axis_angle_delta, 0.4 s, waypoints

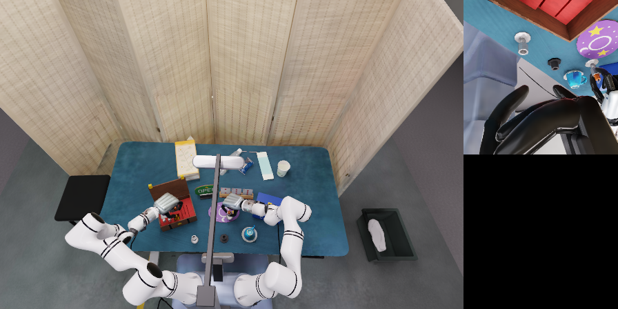R 386 -44 74, -51 30 -81, 60 80 -8, 23, tips -22 103 111, -42 122 137, -43 79 93, -54 79 74, -68 84 61. L 352 219 183, -29 -58 -76, 83 -55 10, 27, tips 30 95 118, 53 120 135, 49 78 87, 63 78 74, 72 83 55. Camera -123 -33 1402, 56 -2 -83, 0 -100 2

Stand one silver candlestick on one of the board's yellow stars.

right position: 2.9 -2.3 -1.2; rotation: 0.43 -0.46 -0.78 4.8; gripper: 0.3; index: 0.0 0.0 0.0; middle: 0.0 0.0 0.0; ring: 0.0 0.0 0.0
left position: -1.5 -0.7 1.4; rotation: -0.39 0.30 0.87 8.6; gripper: 3.4; thumb: 0.0 0.0 -0.1; index: 0.0 -0.1 0.0
